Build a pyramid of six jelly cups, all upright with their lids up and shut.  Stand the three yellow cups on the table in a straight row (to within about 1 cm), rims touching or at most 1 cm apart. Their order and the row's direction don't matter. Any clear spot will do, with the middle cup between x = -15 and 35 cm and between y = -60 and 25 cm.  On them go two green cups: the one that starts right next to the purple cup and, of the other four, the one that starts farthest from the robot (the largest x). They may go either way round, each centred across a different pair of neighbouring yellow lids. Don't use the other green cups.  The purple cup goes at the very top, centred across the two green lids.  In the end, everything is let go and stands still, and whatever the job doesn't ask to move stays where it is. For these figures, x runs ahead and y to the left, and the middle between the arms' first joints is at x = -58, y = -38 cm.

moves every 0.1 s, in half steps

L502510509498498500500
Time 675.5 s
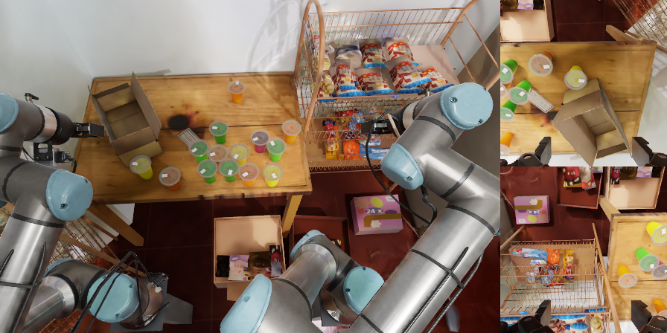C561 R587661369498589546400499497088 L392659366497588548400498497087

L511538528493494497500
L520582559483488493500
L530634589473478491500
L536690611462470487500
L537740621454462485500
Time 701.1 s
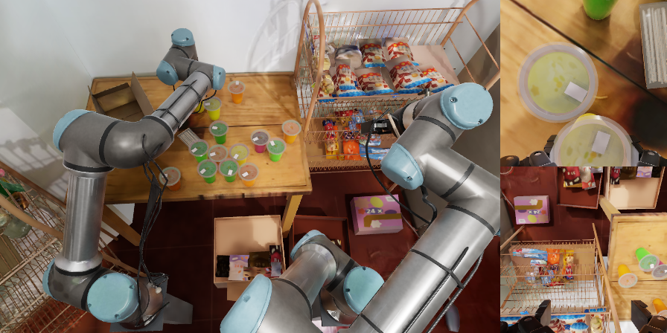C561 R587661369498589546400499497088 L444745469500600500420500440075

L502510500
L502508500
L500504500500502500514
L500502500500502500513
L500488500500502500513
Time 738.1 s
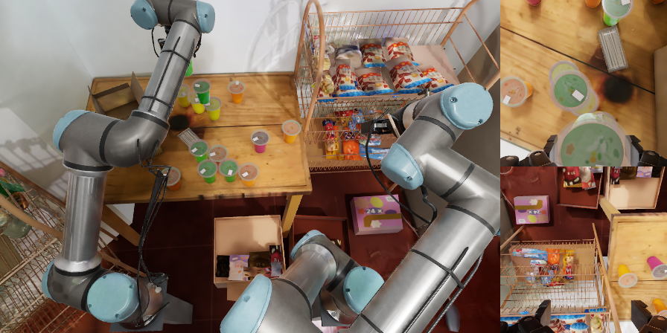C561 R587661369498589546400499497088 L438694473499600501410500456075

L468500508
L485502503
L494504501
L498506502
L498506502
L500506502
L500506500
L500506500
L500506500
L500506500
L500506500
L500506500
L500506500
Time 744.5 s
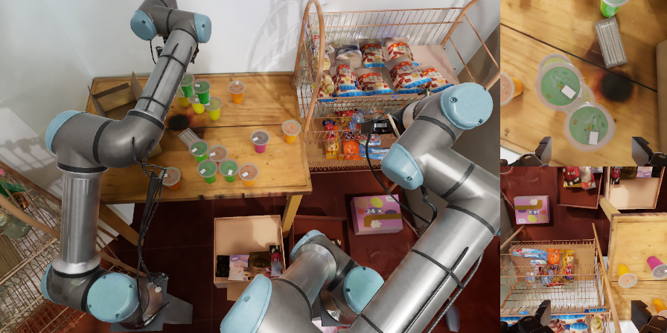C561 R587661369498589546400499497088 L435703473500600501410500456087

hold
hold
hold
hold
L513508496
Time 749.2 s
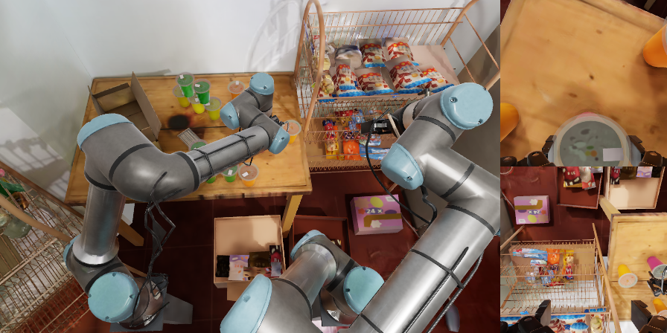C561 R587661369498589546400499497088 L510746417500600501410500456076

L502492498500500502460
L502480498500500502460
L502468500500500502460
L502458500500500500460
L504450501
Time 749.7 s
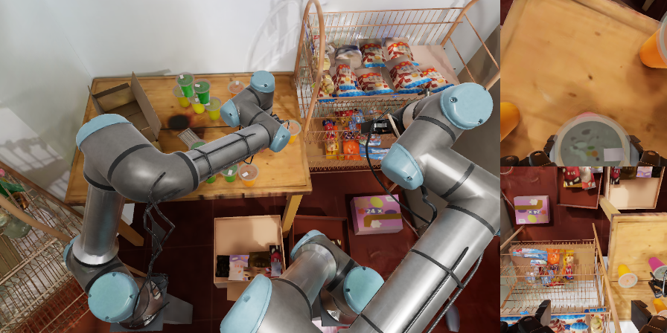C561 R587661369498589546400499497088 L510743417499600500410499456075

L504448501
L504448501
L502448498
L502456498
L502464498
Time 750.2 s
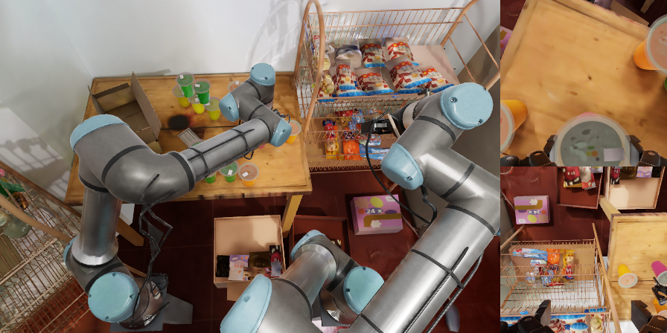C561 R587661369498589546400499497088 L510736417499600500410499456075

L502470500
L502480500
L504486501
L502492500
L504494501
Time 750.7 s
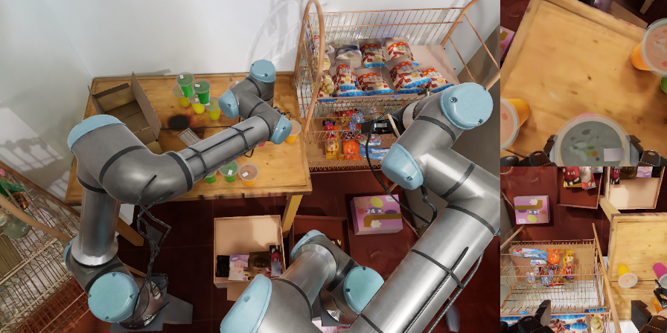C561 R587661369498589546400499497088 L510733417499600500410500456075

L502496500
L502498500
L502498500
hold
hold
L504498499
L504498499
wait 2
L499494508
L489482528
L470464564
L443442601
L414422636
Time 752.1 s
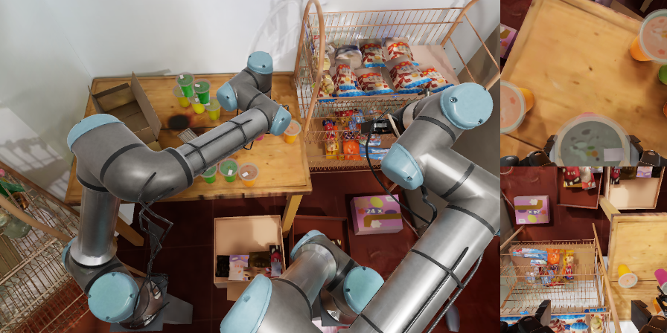C561 R587661369498589546400499497088 L507728424500600501410500456075

L382400663
L351384680
L374408639
L352400639
L329396633
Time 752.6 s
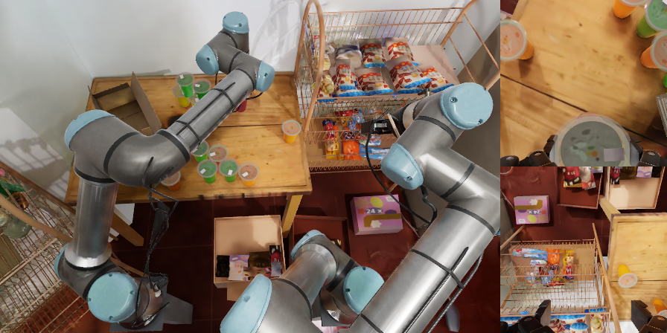C561 R587661369498589546400499497088 L488713447500600501410500456075

L300386634
L337410602
L327410590
L326416573
L326420563
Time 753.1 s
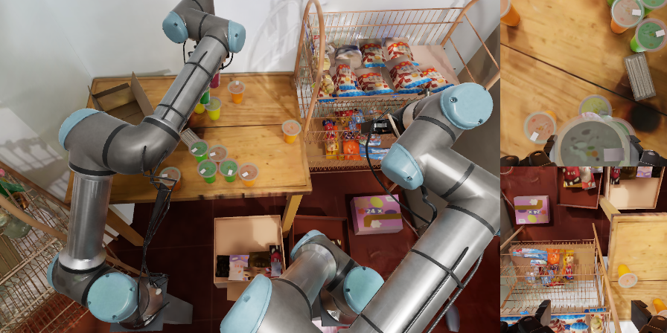C561 R587661369498589546400499497088 L462697463500600501410500456075

L338430551
L371446535
L412466522
L449482513
L472494507
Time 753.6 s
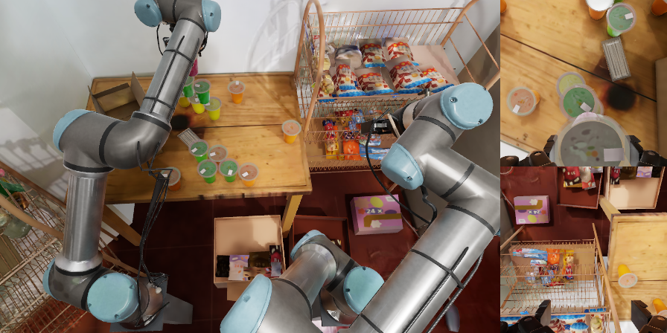C561 R587661369498589546400499497088 L445689468500600501410500456075

L487500504
L493504503
L496504501
L498506502
L498504500
L498504500
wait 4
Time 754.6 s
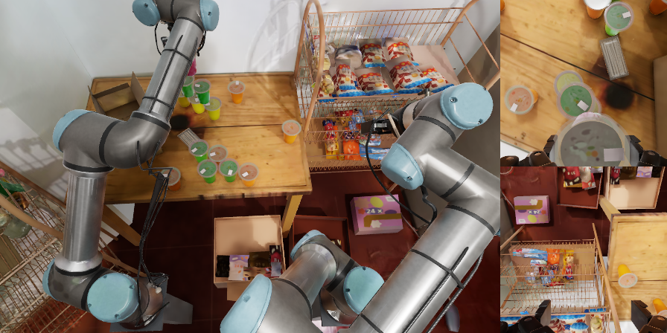C561 R587661369498589546400499497088 L444689469500600500410500456075

L500514500
L500524500
L500534500
L500538500
L500542500
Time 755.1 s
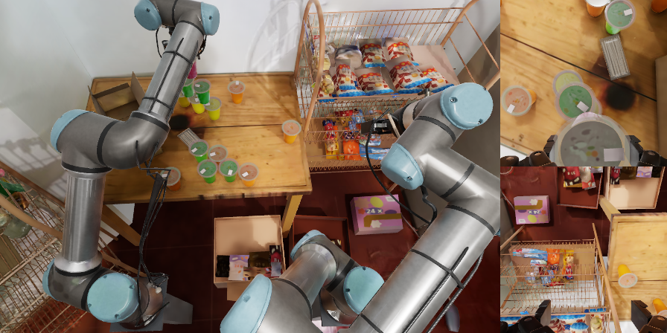C561 R587661369498589546400499497088 L444693469500600500410500456075

L500544500
L500544500
L500536500
L500534500
L500530498
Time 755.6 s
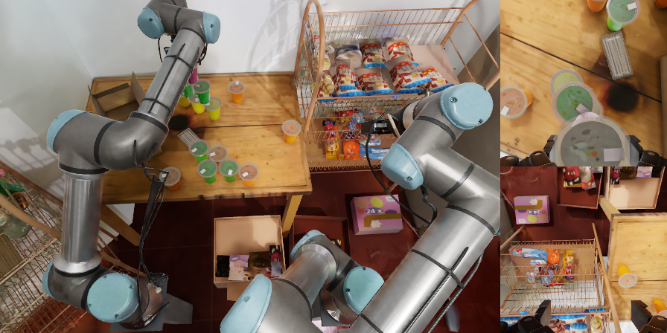C561 R587661369498589546400499497088 L443700469500600500410500456075

L500524498
L500518500
L502514500
L502508500
L502504500
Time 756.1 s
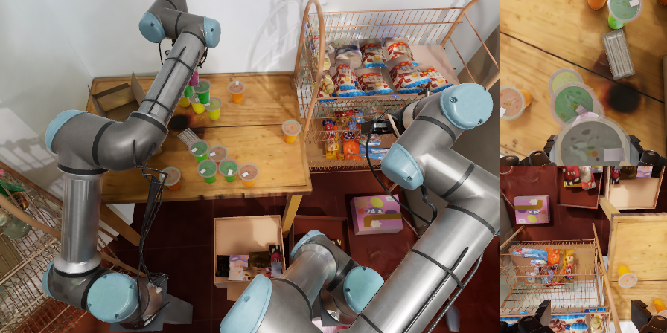C561 R587661369498589546400499497088 L443703469500600500410500456075

L500502500500500500514
L500502500500500500512
L500490500500500500512
L500478500500500500512
L500466498500500500512
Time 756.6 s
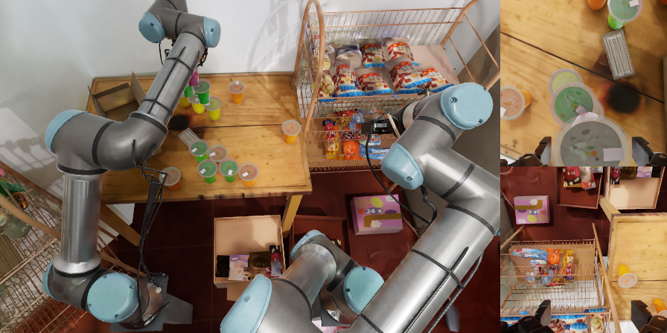C561 R587661369498589546400499497088 L443702469500600500410500456087

L502456500
L502454500
L502460500
L500470500
L500482500
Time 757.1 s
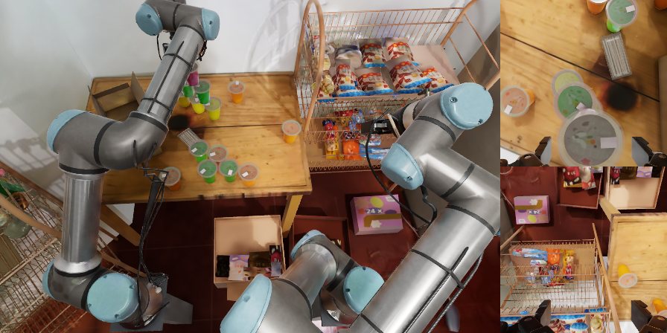C561 R587661369498589546400499497088 L443696469500600501410500456087

L500490500
L502496500
hold
hold
hold
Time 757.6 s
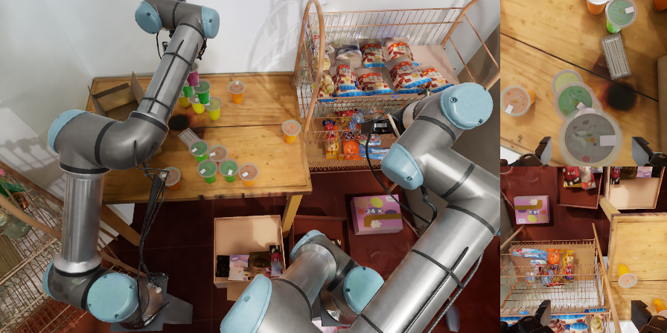C561 R587661369498589546400499497088 L444695469500600500410500456087

L485478481
L451426434
L418380383
L407370367
L425396388
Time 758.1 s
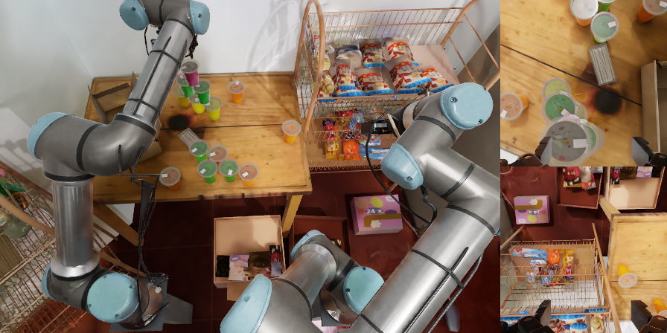C561 R587661369498589546400499497088 L437684459500600500410500456087

L449434423
L472464456
L484482477
L490490488
L493494493
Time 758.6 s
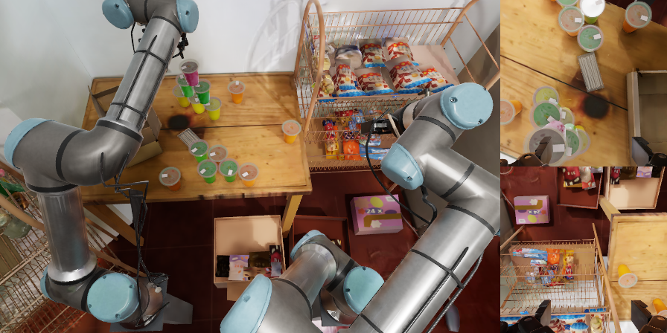C561 R587661369498589546400499497088 L432678451500600500410500456087

L495496495
L496498497
L496498497
L496498497
L496498497
L496498497
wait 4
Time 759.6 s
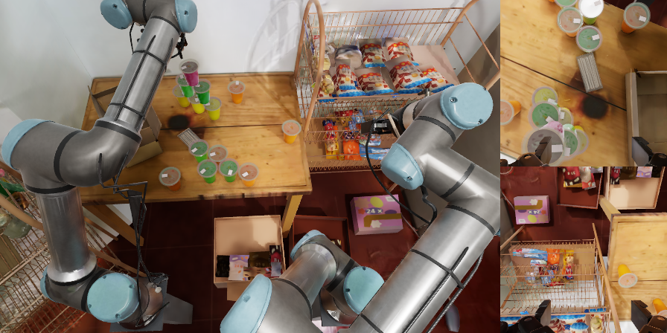C561 R587661369498589546400499497088 L431678451500600500410500456087

hold
hold
hold
hold
hold
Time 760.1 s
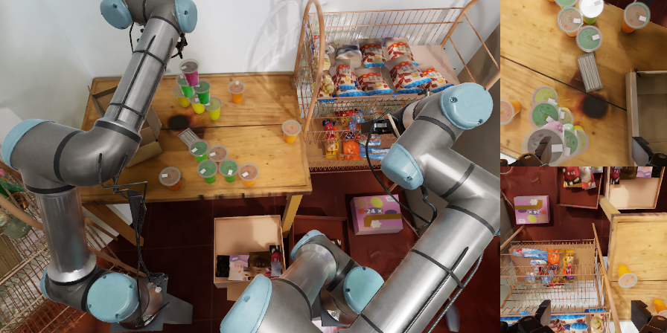C561 R587661369498589546400499497088 L431678451500600500410500456087

hold
hold
hold
hold
hold
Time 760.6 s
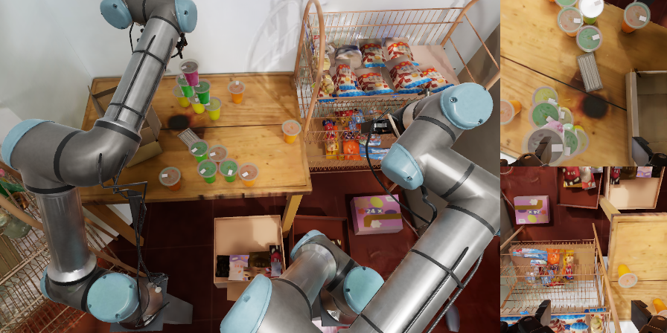C561 R587661369498589546400499497088 L431677451500600501410500456087

done
